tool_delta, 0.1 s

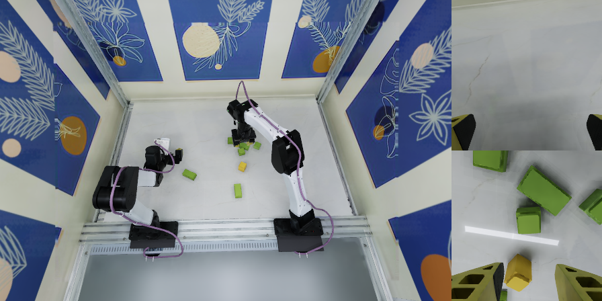R 72 871 542, 1 100 -3, 98 -1 18, 41. L -292 901 539, 8 49 87, 99 4 -12, 93. Camera 965, -1 86 51, 100 1 0

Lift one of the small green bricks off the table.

R500501525500502492499
